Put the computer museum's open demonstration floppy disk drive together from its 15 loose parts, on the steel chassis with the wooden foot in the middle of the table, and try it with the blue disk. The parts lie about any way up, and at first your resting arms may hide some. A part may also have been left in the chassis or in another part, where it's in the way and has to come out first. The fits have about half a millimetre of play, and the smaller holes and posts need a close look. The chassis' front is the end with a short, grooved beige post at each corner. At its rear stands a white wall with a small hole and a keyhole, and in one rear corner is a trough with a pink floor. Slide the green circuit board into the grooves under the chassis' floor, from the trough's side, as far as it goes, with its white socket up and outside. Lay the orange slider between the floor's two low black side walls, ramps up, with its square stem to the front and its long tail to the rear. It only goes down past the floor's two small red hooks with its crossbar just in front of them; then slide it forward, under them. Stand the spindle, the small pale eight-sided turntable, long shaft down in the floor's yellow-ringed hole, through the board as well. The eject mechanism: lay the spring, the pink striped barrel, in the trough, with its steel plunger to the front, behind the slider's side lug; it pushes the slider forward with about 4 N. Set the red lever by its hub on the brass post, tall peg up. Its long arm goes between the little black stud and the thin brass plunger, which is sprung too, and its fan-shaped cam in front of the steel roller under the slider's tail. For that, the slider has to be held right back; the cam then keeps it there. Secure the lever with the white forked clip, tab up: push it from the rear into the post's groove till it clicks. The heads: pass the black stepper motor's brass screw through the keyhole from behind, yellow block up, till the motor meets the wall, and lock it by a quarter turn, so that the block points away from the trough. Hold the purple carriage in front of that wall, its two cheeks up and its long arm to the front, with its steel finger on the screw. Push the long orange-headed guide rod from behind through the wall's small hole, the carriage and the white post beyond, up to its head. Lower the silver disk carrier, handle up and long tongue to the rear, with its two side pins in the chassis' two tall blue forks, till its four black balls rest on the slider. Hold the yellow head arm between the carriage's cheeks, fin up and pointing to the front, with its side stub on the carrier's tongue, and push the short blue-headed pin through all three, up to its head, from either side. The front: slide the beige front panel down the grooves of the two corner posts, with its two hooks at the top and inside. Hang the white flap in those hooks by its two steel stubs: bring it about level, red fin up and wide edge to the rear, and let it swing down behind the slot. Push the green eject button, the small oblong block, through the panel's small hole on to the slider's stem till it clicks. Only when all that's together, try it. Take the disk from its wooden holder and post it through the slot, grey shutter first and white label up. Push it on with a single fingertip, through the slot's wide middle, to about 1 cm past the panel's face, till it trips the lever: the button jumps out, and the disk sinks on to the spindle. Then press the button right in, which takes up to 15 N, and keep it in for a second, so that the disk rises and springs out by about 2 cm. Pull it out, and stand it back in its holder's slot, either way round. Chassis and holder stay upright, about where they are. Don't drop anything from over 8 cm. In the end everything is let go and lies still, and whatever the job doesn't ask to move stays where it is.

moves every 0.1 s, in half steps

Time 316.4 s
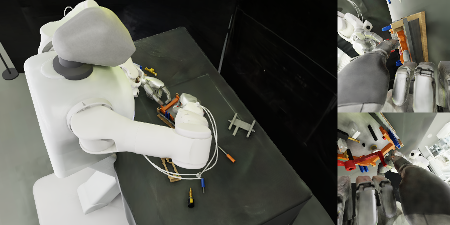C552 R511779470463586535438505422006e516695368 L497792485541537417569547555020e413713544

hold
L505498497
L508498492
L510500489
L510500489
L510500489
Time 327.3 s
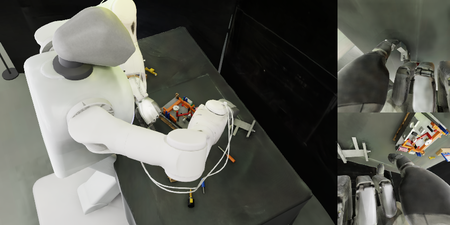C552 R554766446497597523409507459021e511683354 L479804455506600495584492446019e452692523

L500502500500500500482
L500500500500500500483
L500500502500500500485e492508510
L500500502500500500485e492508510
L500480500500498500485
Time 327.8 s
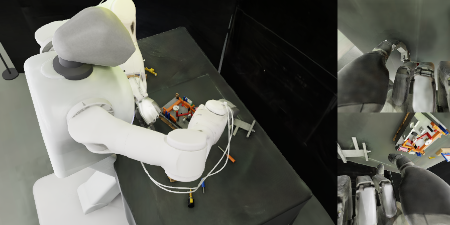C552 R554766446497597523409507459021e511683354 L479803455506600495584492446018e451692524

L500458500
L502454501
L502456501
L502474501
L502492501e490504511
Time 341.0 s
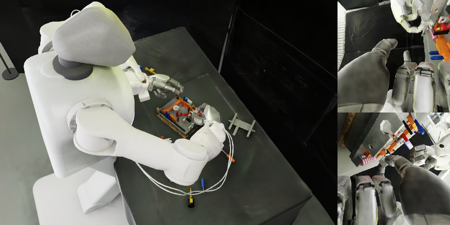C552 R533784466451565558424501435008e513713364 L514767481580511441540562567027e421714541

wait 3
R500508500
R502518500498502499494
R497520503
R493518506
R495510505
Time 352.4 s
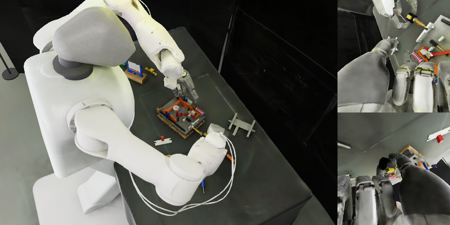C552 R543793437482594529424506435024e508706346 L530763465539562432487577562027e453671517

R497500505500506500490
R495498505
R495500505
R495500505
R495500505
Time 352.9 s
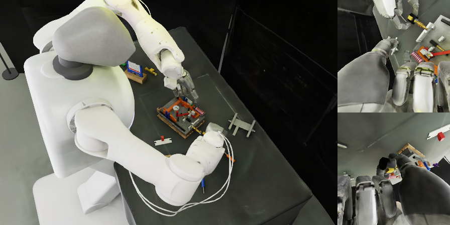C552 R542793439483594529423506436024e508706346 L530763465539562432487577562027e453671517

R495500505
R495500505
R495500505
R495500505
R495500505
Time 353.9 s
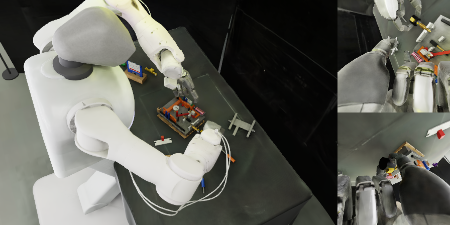C552 R540792441483594529423506437024e508706347 L530763465539562432487577562027e453671517

R495502505
R495500505
R495500505
R495500505
R495500505
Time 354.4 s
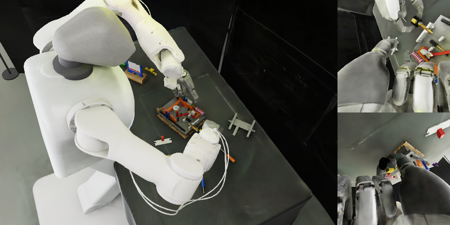C552 R539793442483594529423506437024e508706348 L530763465539562432487577562027e453671517

R495500505
R495500505
R495500503
R495500503
R495500505
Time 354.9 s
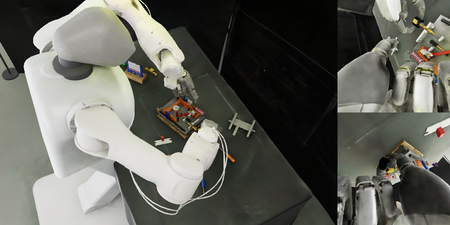C552 R537793443483594529423506437024e508706348 L530763465539562432487577562027e453671517

R495500505
R495500505
R495500505
R495500505
R495500505
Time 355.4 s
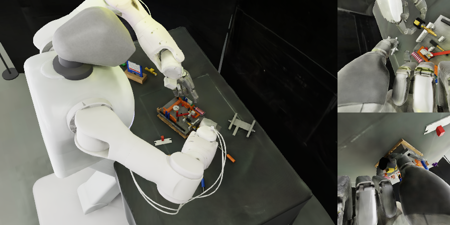C552 R536793445483594529423506437024e508707348 L530763465539562432487577562027e453671517

R495500505
R495500505
R495500505
R495500505
R495500505
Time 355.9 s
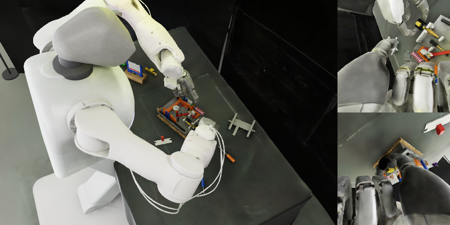C552 R535793446483594529423506437024e509707349 L530763465539562432487577562028e453671517

R495500505
R495500505
R495500505
R495500505
R500500500
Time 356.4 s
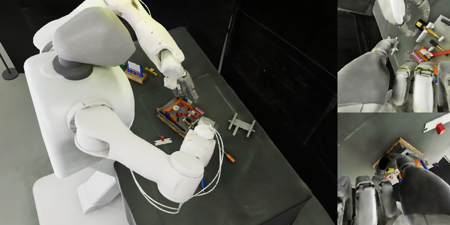C552 R534793446483594529423505437024e509707349 L530763465539562432487577562028e453671517

hold
hold
hold
R501500498498500499490
R501500496
R501500498
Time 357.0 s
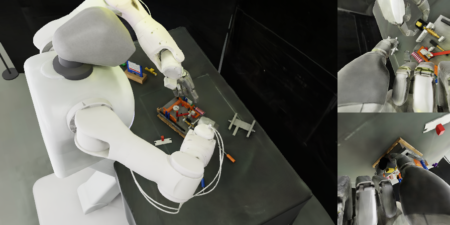C552 R535793446483594529423506436024e509707349 L530763465539562432487577562028e453671517

hold
R498500500
R495500503
R495500505
R495500505
R495500505
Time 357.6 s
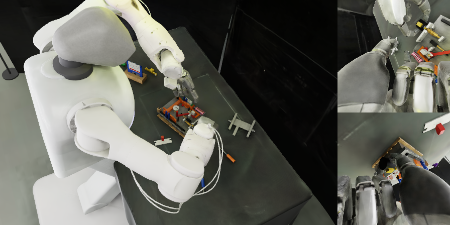C552 R534793447483595528423505437024e509707349 L530763465539562432487577562028e453671517

R500500500
hold
hold
hold
R502500500498500499490
R503500497495500497490
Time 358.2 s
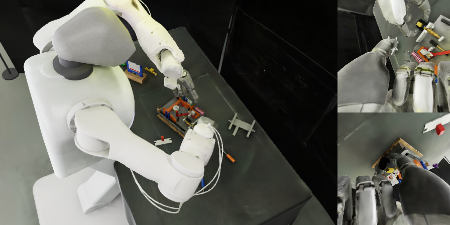C552 R534793446484595527423505436024e509707349 L530763465539562432487577562028e453671517

hold
hold
R498500500
R495500503
R495500505
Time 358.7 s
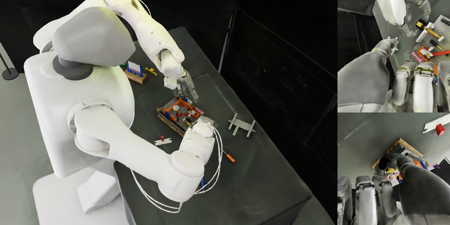C552 R534793447484595526423505436024e509706350 L530763465539562432487577562028e453671517

R495500505
R495500505
R495500505
R495500505
R495500505
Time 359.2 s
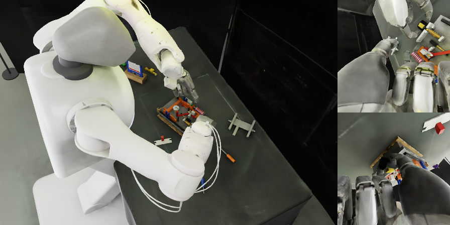C552 R533793448484595526423505436024e509707350 L530763465539562432487577562028e453671517

R495500505
R497500503
R500500500
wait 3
R500500500513500487490
R500500500527500473490
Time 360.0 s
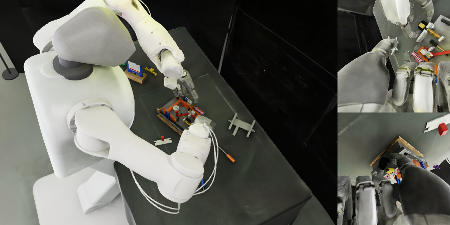C552 R532793448492594533424515437024e508708349 L530763465539562432487577562028e453671517

R500500500530500470490
R500500500532500470490
R498500500532500470490
R498502500530500468490
R500502500530500468490
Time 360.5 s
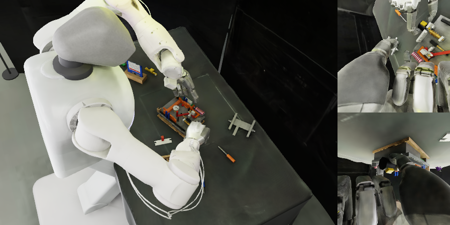C552 R533793448518578559435555447024e505715347 L530763465539562432487577562028e453671517

R500502500532500470490
R498502500531500472490
R498502500527500475490e459570491
R498502500513500487490e463550484
R497502497
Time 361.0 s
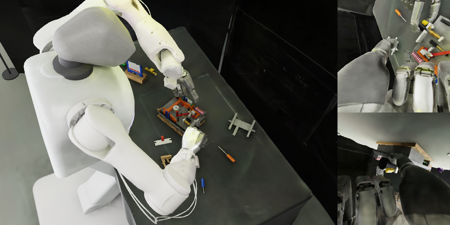C552 R533793449532559574449577461024e500727347 L530763465539562432487577562028e453671517

hold
hold
Re508494506
Re510492508
Re510492508
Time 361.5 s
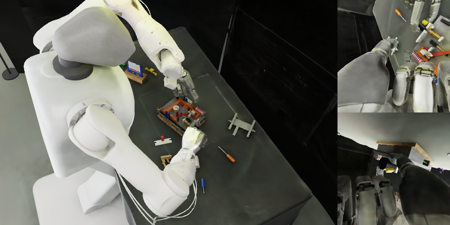C552 R533793449532559574449577461024e498728346 L530763465539562432487577562028e453671517

R498500500500500500514
R498500500500500500514
R498502500500498500511
Re481516490
Re476520487
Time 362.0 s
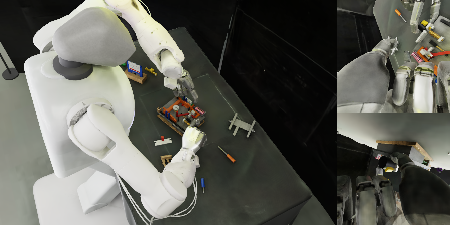C552 R533792449532559574449577461032e497729345 L530763465539562432487577562028e453671517

R499504496
R498502499483500516500
R500500498470500530500
R501498498463500535500
R500498500460498540500
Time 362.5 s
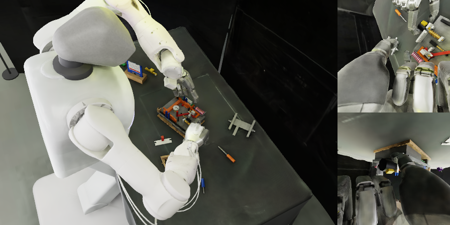C552 R533793448517581557433552446032e499722342 L530763465539562432487577562028e453671517

R499494502462496540500
R497492503462498542500
R495490505467498536500
R494488510476496530500
R494492510490498519495
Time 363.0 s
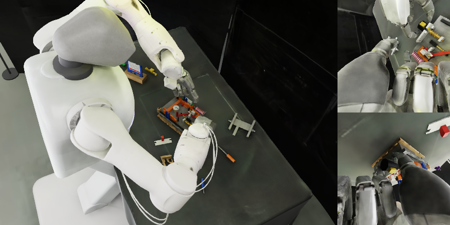C552 R533793448490595528423510437032e504717345 L530763465539562432487577562028e453671517

R494492508501498506495
R493494506503496503500
R493494506503496505500
R493494506505498505500
R491494506505498505500
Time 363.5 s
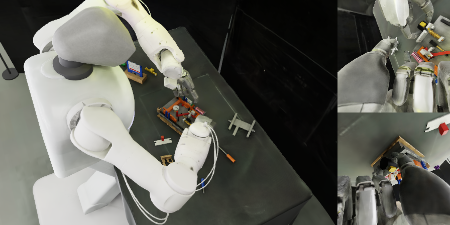C552 R533793448489595528423510436030e504717345 L530763465539562432487577562028e453671517

R495496503502498501470
R497498503500498502470
R498500500500500502476
R498500500500500500476
R498498500500500500476
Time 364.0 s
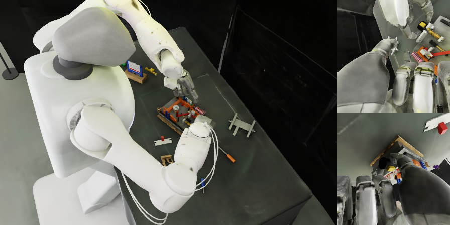C552 R533792449488595529424509436026e503717345 L530763465539562432487577562028e453671517

hold
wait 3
R500500500514498489490
R500500500527498475490
R498500500531500472490
R500502500531500472490
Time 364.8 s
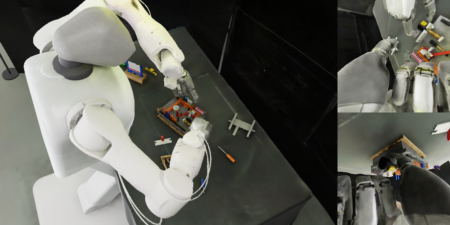C552 R533792449504589546428535440026e500720342 L530763465539562432487577562028e453671517

R500502500531500472490
R500500500531500472490
R500500500531500472490
R498500500530500470490
R498500500529500473490
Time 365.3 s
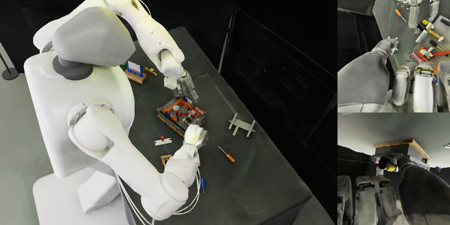C552 R533792449526567569443569454026e497726343 L530763465539562432487577562028e453671517

R500502500525500476490
R500502500513500487490
Re489512498
Re491508496
hold
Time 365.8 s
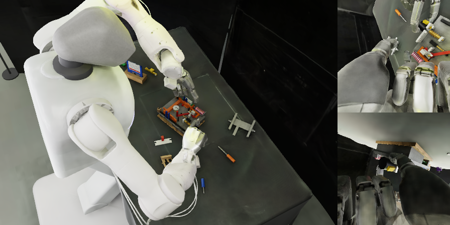C552 R533792449531559575449577461026e495731344 L530763465539562432487577562028e453671517

hold
hold
hold
hold
R500500500500500500520
R500500500500500500520
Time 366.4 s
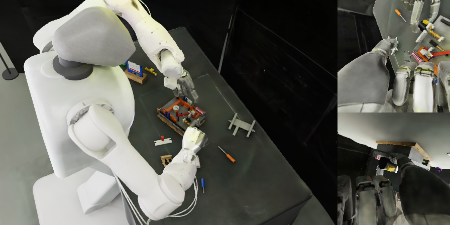C552 R533792449531559575449577461032e495731344 L530763465539562432487577562028e453671517

R500500500500500500516
hold
hold
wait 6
R513500487
R529500473
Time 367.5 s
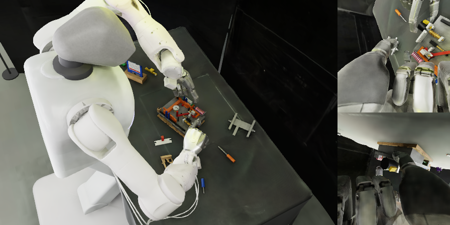C552 R535793447531559575449577461040e495730343 L530763465539562432487577562028e453671517

R514494472494502510500
R495488477488504517500e489474463
R471486488481506523500e484470459
R450486497476506528500
R460494497484504520500
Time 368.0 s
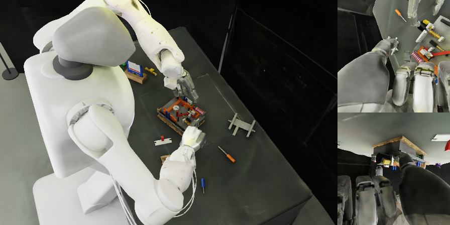C552 R529790443521574564434559453040e493723336 L530763465539562432487577562028e453671517

R475506491492502510500
R486506495495502505500
hold
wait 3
R500502498
R499504496
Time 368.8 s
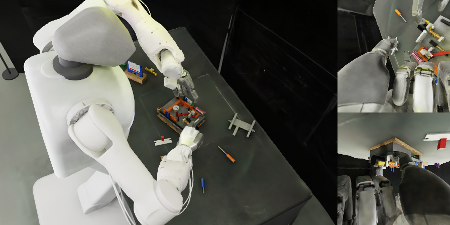C552 R526790442519577562432555452040e493722335 L530763465539562432487577562028e453671517

R499506496
R500504498
R498504499
R496506499
R495506497
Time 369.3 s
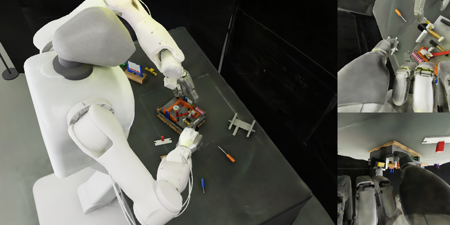C552 R525792442519577562432555452040e493722335 L530763465539562432487577562028e453671517

hold
R500502498
R498504499
R497506497
R498504499
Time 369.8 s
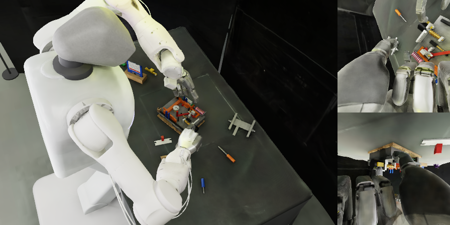C552 R525793441519576562432555452040e492723335 L530763465539562432487577562028e453671517

R498504499
R495506497
R495506495
R500500500
R500500500
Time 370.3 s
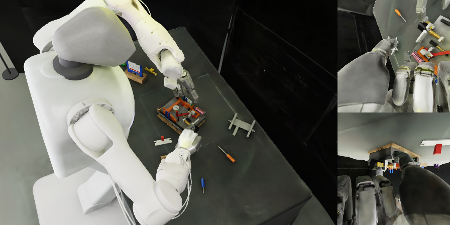C552 R525793441519576562432556452041e492723335 L530763465539562432487577562028e453671517

hold
hold
R500498502
R503492505
R508486508
R513482511
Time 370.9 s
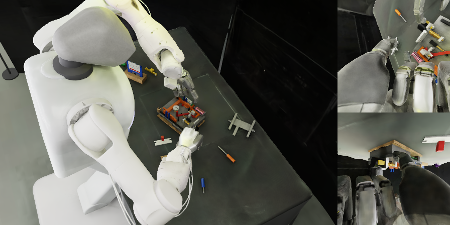C552 R526791442519577561432555452041e493722335 L530763465539562432487577562028e452671517

R508488506
R500496502
hold
hold
L474506518499490504500
L447514535500480510500
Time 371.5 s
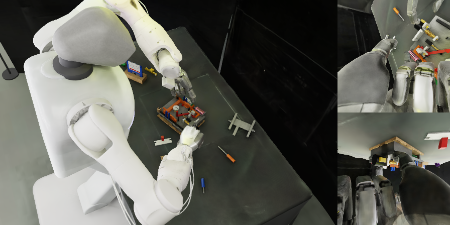C552 R527790443519577562432555452041e493722335 L526765467541563434482577561028e450671519

L429518549499472513500
L419520556497468515500e461484534
L415522557498466517500e461480528
L417520556500466516500
L415522559500466516500
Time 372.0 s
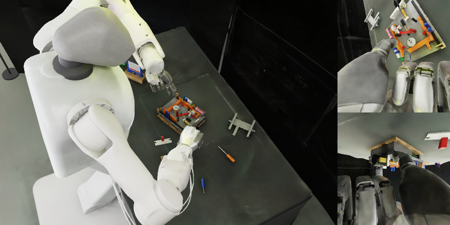C552 R527790443519577562432555452041e493722335 L503770482549569447453573550028e439669529

L415522559499466515500
L415522557497466515500e450494530
L413522557498466517500e455482519
L417518556499466515500
L415522557499466515500
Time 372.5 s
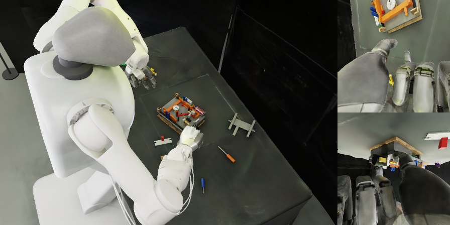C552 R527790443519577562432555452041e493722335 L479777498553576463429564530028e424670538

L415522557498466517496e452488513
L415520557498466517500e453484511
L417520556499466515500
L416522554497466515500
L414522555498466517500e458486504
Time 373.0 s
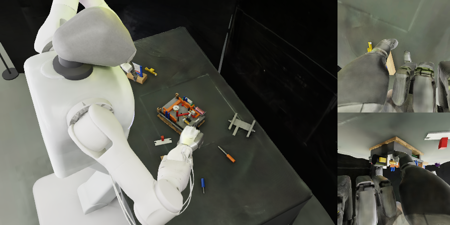C552 R527790443519577562432555452041e493722335 L455783513550584478414552503026e410669542

L414522555498466517500e472476494
L417520556499466515500
L414520555499466515500
L416520554498466517500e492482492
L420520554497468515500e516476488
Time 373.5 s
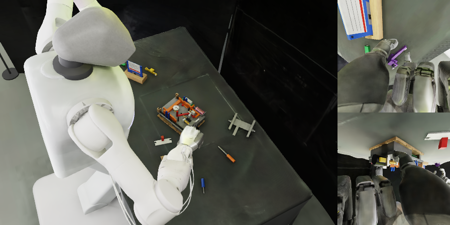C552 R527790443519577562432555452041e493722335 L431789529541591492411538473026e403664541

L436516544501476512500
L450512532500480510500
L475506516499490504500e519492494
L497502503e525492494
hold
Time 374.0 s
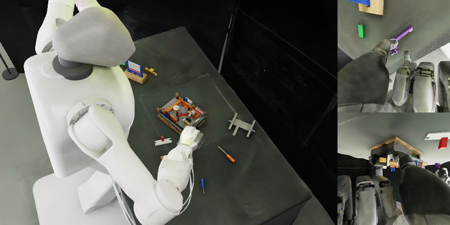C552 R527790443519577562432555452041e493722335 L423791534537593496413533463026e406663540

hold
hold
L509516502500498500495
L515532505500500500495
L515534505e555522499
L513532503e564516493
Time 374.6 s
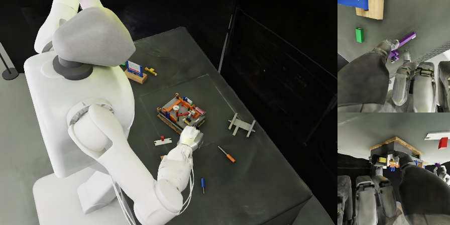C552 R527790443519577562432555452041e493722335 L426797535537593496413533463021e412667541

L509524502
L506516501
L506514501e532508495
L504514501e535508492
L502508500500500500492
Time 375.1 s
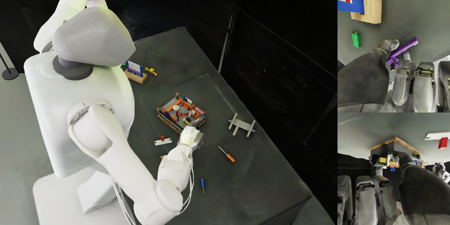C552 R527790443519577562432555452041e493722335 L428802536537593496413533463018e420670540

L501502498500498500492
L500500500500500500494
Le517498492
L500500500500500500493e521496491
L500500500500500500495
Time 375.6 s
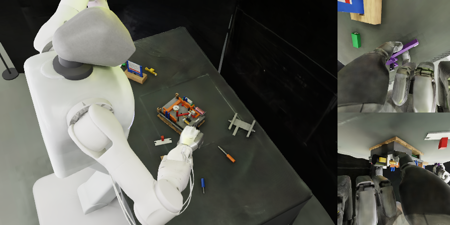C552 R527790443519577562432555452041e493722335 L428802535537593496413533463005e422669539

hold
hold
L500478500
L500458500
L502454501
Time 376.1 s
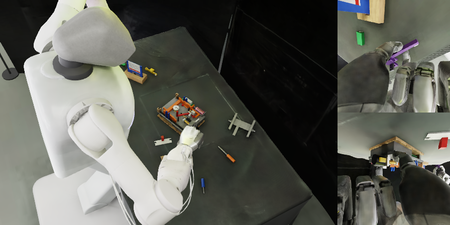C552 R527790443519577562432555452041e493722335 L428796535537593496413533463005e421665538

L502456501
L500476502e506474482
L500494500e514492491
hold
hold
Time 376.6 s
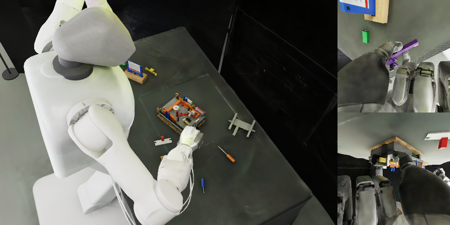C552 R527790443519577562432555452041e493722335 L428792535537593496413533463005e421659534

hold
L506468499500502498497
L511436495499506496497
L549438480497524486497
L583448466495540479497e507454459
L591452460495544477497e511460460
